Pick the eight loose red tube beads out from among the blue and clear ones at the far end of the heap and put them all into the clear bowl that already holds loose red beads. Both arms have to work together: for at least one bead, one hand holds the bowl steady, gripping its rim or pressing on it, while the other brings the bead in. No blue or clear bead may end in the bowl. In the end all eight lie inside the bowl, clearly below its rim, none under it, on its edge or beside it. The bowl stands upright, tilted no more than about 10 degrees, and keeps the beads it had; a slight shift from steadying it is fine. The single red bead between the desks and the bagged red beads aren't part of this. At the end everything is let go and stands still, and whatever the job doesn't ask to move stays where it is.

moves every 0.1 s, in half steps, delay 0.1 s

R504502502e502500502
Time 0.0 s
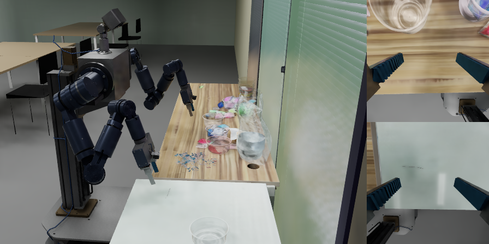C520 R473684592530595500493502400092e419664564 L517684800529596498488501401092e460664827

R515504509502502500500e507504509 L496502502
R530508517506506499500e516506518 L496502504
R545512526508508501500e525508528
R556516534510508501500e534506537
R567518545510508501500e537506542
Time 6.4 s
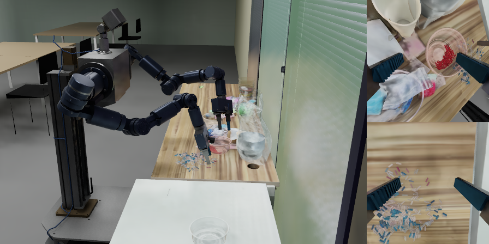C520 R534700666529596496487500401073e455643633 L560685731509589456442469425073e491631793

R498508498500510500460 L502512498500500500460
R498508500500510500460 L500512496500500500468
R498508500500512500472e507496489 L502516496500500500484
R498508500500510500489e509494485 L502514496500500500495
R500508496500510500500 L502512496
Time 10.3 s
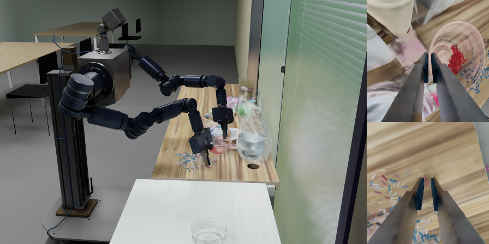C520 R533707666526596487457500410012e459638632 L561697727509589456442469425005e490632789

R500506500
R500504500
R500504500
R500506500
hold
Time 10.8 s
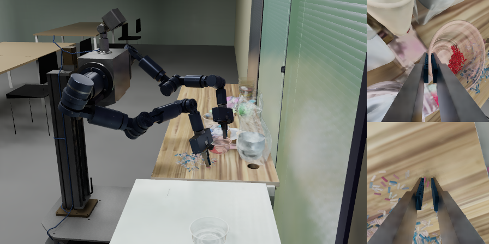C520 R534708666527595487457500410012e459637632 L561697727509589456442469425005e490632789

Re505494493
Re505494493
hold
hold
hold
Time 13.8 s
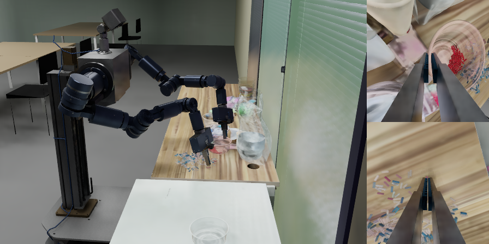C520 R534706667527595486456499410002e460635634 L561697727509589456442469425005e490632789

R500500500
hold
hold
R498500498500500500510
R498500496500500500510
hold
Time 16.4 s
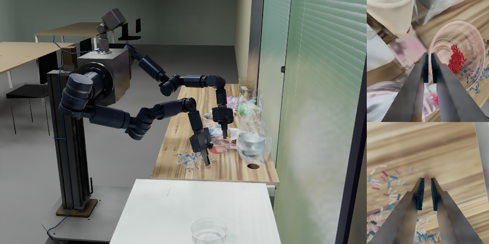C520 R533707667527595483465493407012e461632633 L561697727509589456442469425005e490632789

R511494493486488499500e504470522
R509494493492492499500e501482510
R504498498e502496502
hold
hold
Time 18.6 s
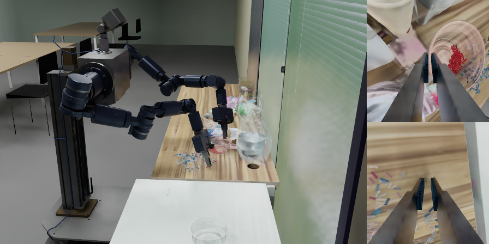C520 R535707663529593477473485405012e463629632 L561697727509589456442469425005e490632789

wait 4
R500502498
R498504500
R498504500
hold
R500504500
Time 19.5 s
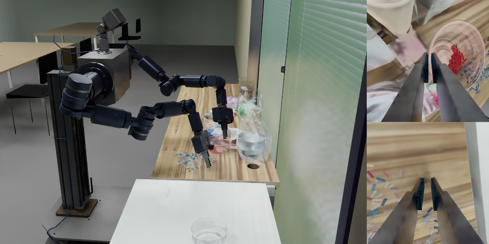C520 R534708663529593477473485405012e463630631 L561697727509589456442469425005e490632789

R500504500
R498504500
R500506500
R500506500
hold
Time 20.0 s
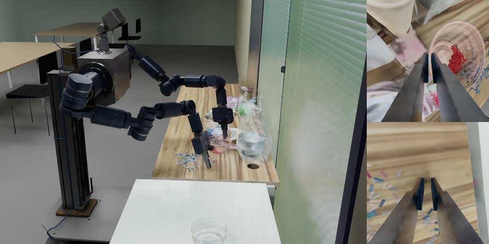C520 R534709662529593477473485405012e463630631 L561697727509589456442469425005e490632789

hold
Re494506505
Re494508505
hold
hold
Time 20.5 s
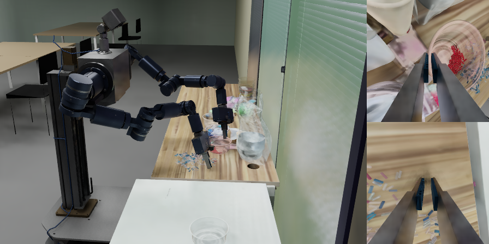C520 R535709662530593477473485405012e462631632 L561697727509589456442469425005e490632789

hold
R500502500
hold
R498502500
R496502500
R498502502500484500500
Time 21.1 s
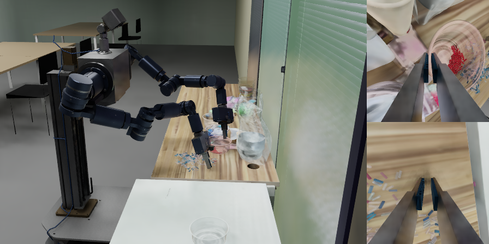C520 R535709662530592477473485405011e462632630 L561697727509589456442469425005e490632789

R498502504500470500500
R498500502500468500500
R498500500500468500500
R498492498500484500500
R500482498e496508498
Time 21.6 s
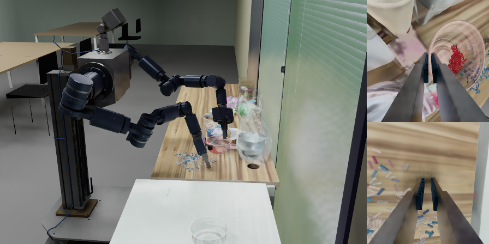C520 R534709663534593485498485401011e464635622 L561697727509589456442469425005e490632789

R500486502506510503500e493506513
R499498506511520505500
R498500504508520503500
R499498506508518503500
R499500506509518505500
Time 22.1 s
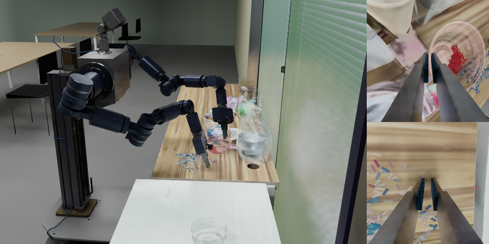C520 R533708664529595487486490401011e463636623 L561697727509589456442469425005e490632789

R501500506509520505500
R500500504506512501500
R498498504506510501500
R498500504508518503500
R500500504509520505500
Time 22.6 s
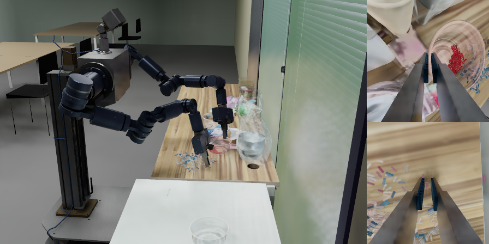C520 R533708665524596489471497404011e463634626 L561697727509589456442469425005e490632789

R500500504506510503500
R500496504
R500492500
R500494500
hold
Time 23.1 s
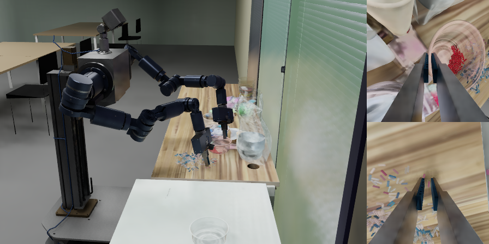C520 R533707666522597491465500406011e464633627 L561697727509589456442469425005e490632789

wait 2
R500502498
R498502498
R498502498
R498504498
R496504498
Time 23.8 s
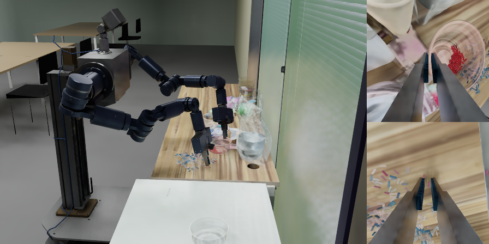C520 R533707666522597492465500406011e464633626 L561697727509589456442469425005e490632789

R498502498
R500504498
R500504500
R500504500
R500504500
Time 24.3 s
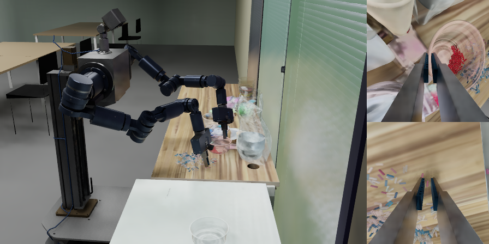C520 R532707665522597492464500407011e463634625 L561697727509589456442469425005e490632789

R500504500
hold
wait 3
R500502500
R500504500
R500506500
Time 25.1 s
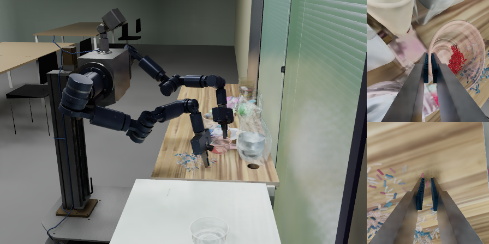C520 R532708665522597492464500407011e463634625 L561697727509589456442469425005e490632789

R500506500
hold
R498502500
R500504500
R500504500
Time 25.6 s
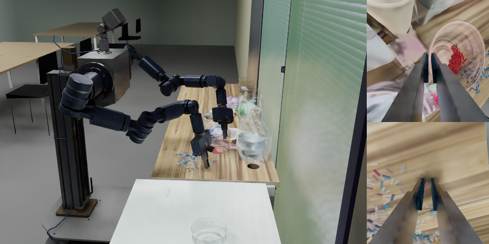C520 R532710665522597492464500407011e463635625 L561697727509589456442469425005e490632789

R500504500
R500506500
hold
hold
hold
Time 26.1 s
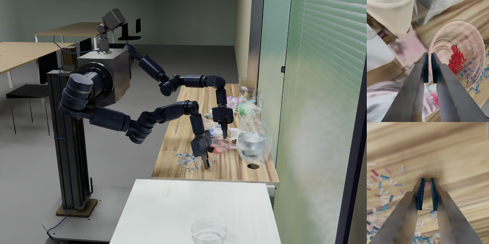C520 R532710665522597492464500407011e463635626 L561697727509589456442469425005e490632789

hold
R500500500500500500494
R500500500500500500494
hold
hold
hold
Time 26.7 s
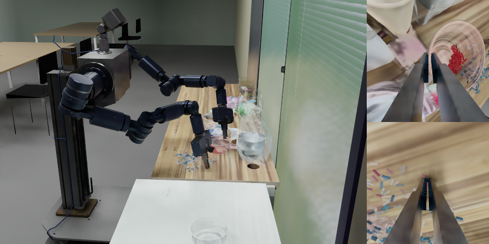C520 R532710665523597492464501407003e463634626 L561697727509589456442469425005e490632789

hold
R500494500
R500488500
R503482508
R506478516
R503486510
R500496504
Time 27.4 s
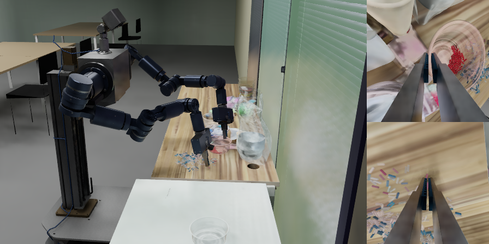C520 R532707667522597491464500407003e463633627 L561697727509589456442469425005e490632789

hold
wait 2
R518490520501488490500e500500500
R556460573501456468500e500500500
R578422637503424447500e500500500
R561398679502408438500e500502498
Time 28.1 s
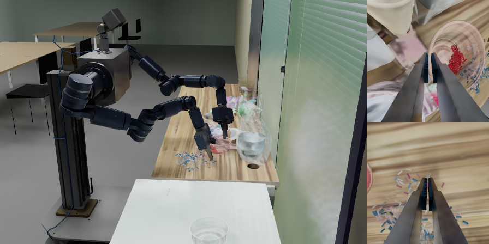C520 R543698683544590503497505400003e463633627 L561697727509589456442469425005e490632789

R520402677500414444500e500502498
R496434619500444464500e500502498
R496476543501480486500e500502498
R499496506
hold
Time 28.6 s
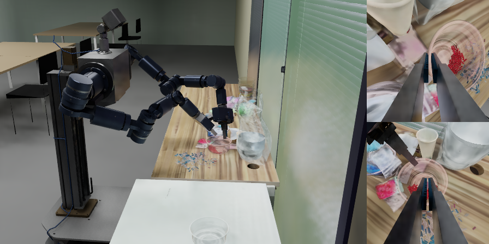C520 R545683709562574528541500409003e463633628 L561697727509589456442469425005e490632789

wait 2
R504510504
R509522507
R509522505
R507520507
R509522507
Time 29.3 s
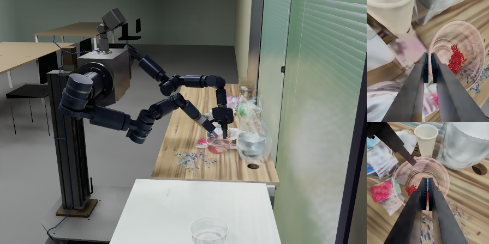C520 R547687710562574527541500409003e462634630 L561697727509589456442469425005e490632789

R507520505e486510520
R505520508e484510522
R507524509
R507520507
R507520507
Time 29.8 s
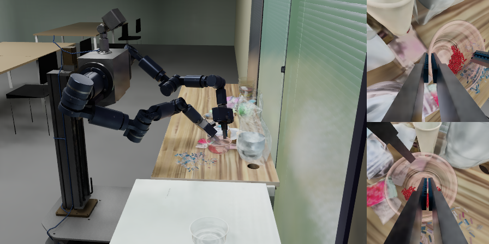C520 R549693712562574527541500409003e459635635 L561697727509589456442469425005e490632789

R509522507
R507520507
R507520507
R507522509
R507520505
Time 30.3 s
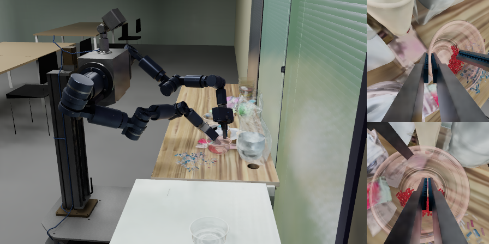C520 R552699713562574527541500409003e456634641 L561697727509589456442469425005e490632789

R502510502500502500509
R500502504500500500509
hold
hold
hold
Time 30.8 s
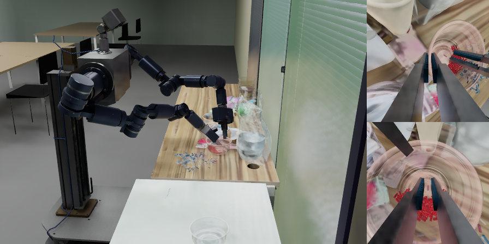C520 R552701714562574527541500409012e454633644 L561697727509589456442469425005e490632789

hold
R498490496
R495480490
R497478486
R497478488
R495476488e521494468
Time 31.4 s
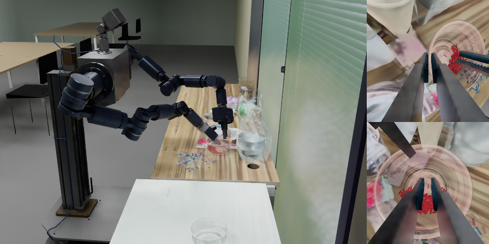C520 R550697713561574528541500409012e457634638 L561697727509589456442469425005e490632789

R495476488e519494472
R497478488
R497478490
R495478488
R495478488
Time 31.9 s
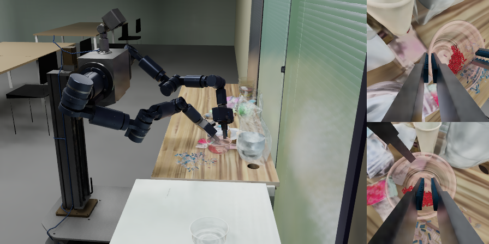C520 R548691711561574528541500409012e461634632 L561697727509589456442469425005e490632789

R495478490
R495478490
R495478490
R495476490e497508494
R497486494e496510500
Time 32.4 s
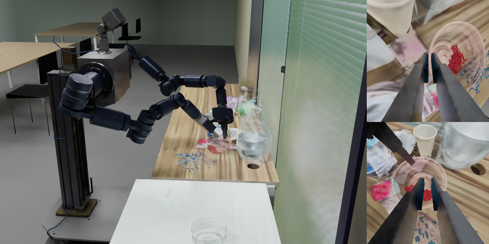C520 R548683707562574527541499409012e463633628 L561697727509589456442469425005e490632789

hold
hold
hold
R505508487500508504500e500498504
R513526452501526514500e501492510
R515548412501546528500e500488516
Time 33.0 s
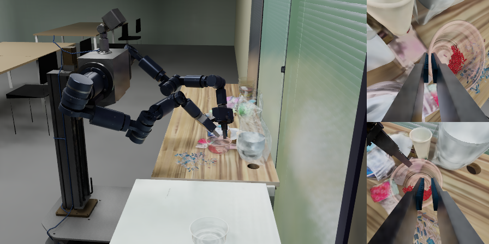C520 R548687703560577522532502405012e462633629 L561697727509589456442469425005e490632789

R504564385500560538500e500482524
R481570377502568542500e500480524
R460566382500570542500e498482522
R443558399500564540500e498482524
R440542430499550532500e498488516
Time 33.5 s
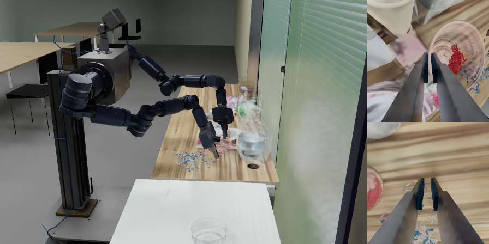C520 R542704671531595493468503405012e462629634 L561697727509589456442469425005e490632789

R459524458498530518500e499494508
R484508486501510506500e500502498
hold
hold
hold
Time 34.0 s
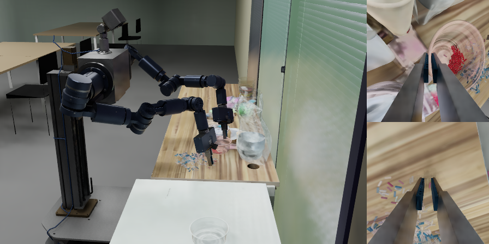C520 R537706666522597489456500410012e462628635 L561697727509589456442469425005e490632789

hold
R498502500
R496502498
R496502496
R496504498
R496504498
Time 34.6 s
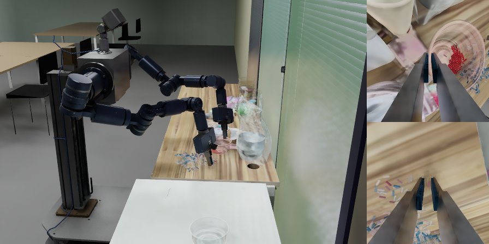C520 R536707666522597489456500410012e462629634 L561697727509589456442469425005e490632789

R496504498
R498504498
R498502498
R498502500
R500504500
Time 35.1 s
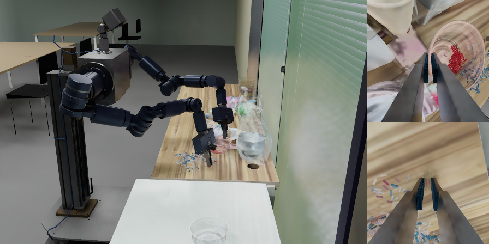C520 R535708665522597489456500410012e462631633 L561697727509589456442469425005e490632789

R500506500
R498506500
R498504500
R500504502
hold
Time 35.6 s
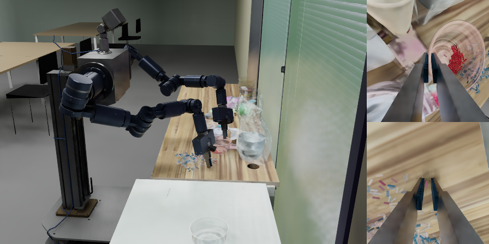C520 R535709665522597489456500410012e462631633 L561697727509589456442469425005e490632789

hold
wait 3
R500502500
R500504500
R500506500
R500506500
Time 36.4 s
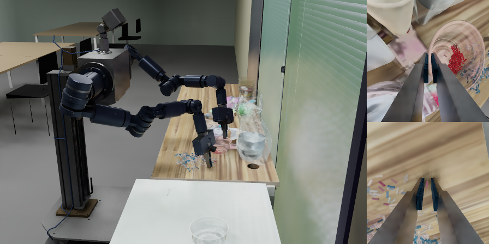C520 R535710665522597489456500410012e462631633 L561697727509589456442469425005e490632789

R500504500
R500504500
hold
hold
hold
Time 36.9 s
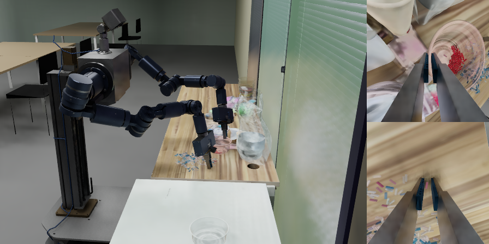C520 R535710665522597489456500410012e462631634 L561697727509589456442469425005e490632789

hold
R500502502
hold
R500502500500500500494
R500502500500500500494
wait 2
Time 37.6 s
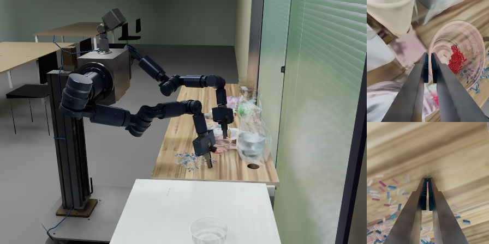C520 R536710666523597490457500410003e461631634 L561697727509589456442469425005e490632789

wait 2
R498496500
R500490500
R503484506
R505478514
R505486510
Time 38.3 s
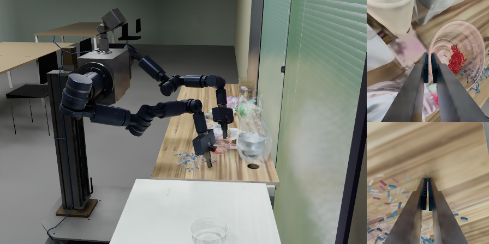C520 R535709666522597489456499410003e462630635 L561697727509589456442469425005e490632789

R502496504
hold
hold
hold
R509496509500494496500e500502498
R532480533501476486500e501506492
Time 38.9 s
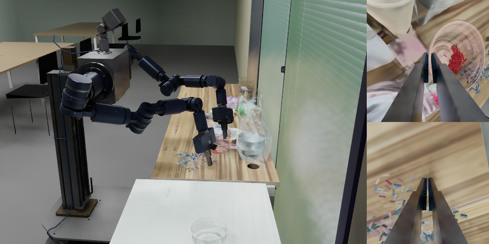C520 R536707668523597489458500409003e462629636 L561697727509589456442469425005e490632789

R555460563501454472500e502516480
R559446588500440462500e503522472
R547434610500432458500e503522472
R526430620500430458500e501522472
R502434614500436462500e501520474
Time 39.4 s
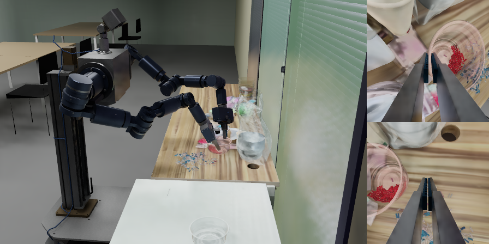C520 R549693691552585509509505401002e462631632 L561697727509589456442469425005e490632789

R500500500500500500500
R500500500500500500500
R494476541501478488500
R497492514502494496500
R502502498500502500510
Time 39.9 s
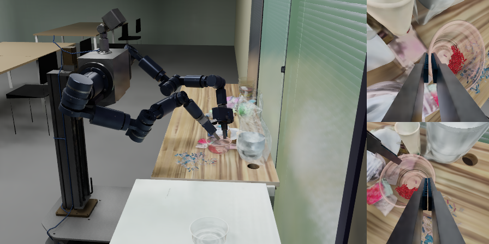C520 R549687701559578521529503404002e462634629 L561697727509589456442469425005e490632789

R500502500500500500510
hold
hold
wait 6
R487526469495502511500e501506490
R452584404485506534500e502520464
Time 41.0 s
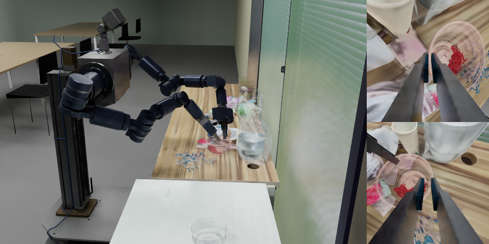C520 R548689698556580519529502404011e462635627 L561697727509589456442469425005e490632789

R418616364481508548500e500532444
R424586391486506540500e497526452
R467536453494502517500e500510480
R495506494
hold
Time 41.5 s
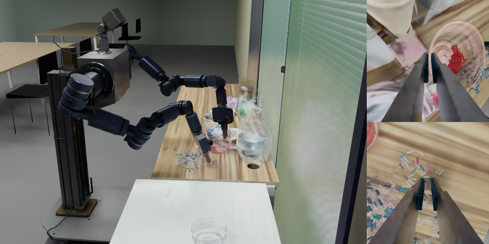C520 R534707677534594508524499403011e462639619 L561697727509589456442469425005e490632789

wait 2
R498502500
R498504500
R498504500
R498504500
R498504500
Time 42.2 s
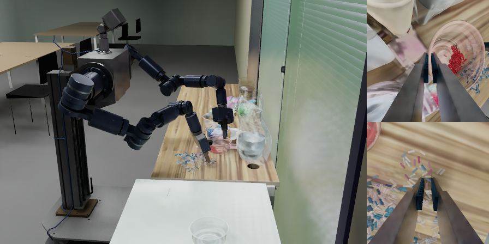C520 R534707677534594508525499403011e462640619 L561697727509589456442469425005e490632789

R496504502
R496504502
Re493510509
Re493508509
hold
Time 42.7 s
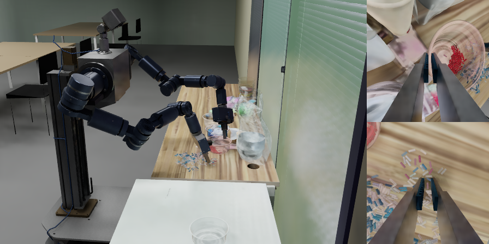C520 R534708678534594508525500403011e461641620 L561697727509589456442469425005e490632789

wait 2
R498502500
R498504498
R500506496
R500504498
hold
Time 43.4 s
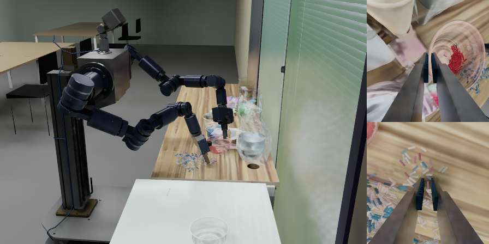C520 R533709678534594508525499403011e461641620 L561697727509589456442469425005e490632789

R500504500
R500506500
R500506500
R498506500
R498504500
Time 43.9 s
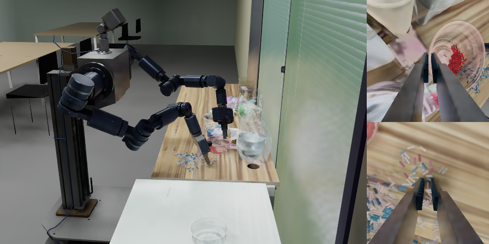C520 R534709678535593508525499403011e461642620 L561697727509589456442469425005e490632789

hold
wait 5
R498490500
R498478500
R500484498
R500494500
